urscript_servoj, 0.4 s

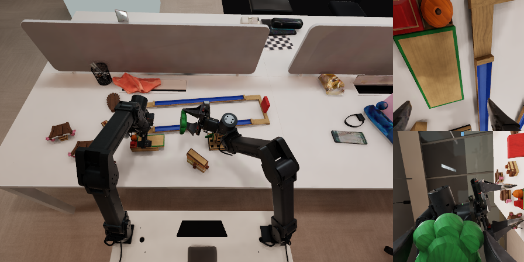R joints 30 121 71 61 -45 106, 414 77 216, 25 96 13, -12 16 -98, 70. L joints -5 106 88 -57 6 -97, 399 232 99, 21 -14 -97, 98 0 21, 84. Camera -93 41 915, 53 -2 -85, 0 -100 2
servoj([0.5222, 2.1123, 1.2404, 1.0627, -0.7873, 1.8457]) # right
rq_move(51) # right
servoj([-0.0936, 1.8511, 1.5369, -1.0017, 0.1061, -1.6862]) # left
rq_move(9) # left

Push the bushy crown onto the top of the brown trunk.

servoj([0.5226, 2.1184, 1.2433, 1.0677, -0.7924, 1.8465]) # right
rq_move(172) # right
servoj([-0.1149, 1.6603, 1.3098, -0.6808, 0.2168, -1.6091]) # left
rq_move(5) # left
